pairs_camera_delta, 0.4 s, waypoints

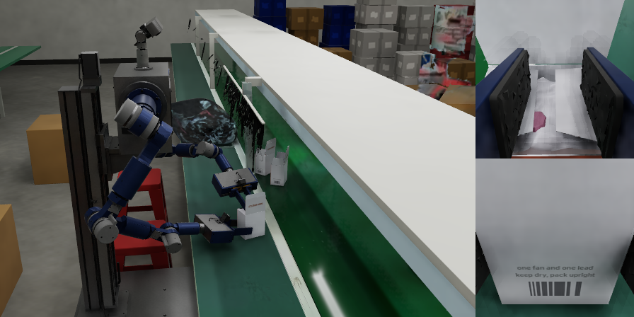R 24 253 1831, 87 4 50, 47 30 -83, 62. L 45 173 1813, 43 64 -64, -89 16 -44, 29. Camera 902, 0 -94 -34

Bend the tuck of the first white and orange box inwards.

R: position x=-1 y=-1 z=-1 rotation rx=+0.0 ry=+0.2 rz=-0.1 grip=-5 | L: position x=-2 y=-35 z=-10 rotation rx=-6.3 ry=+1.0 rz=-3.2 grip=-11
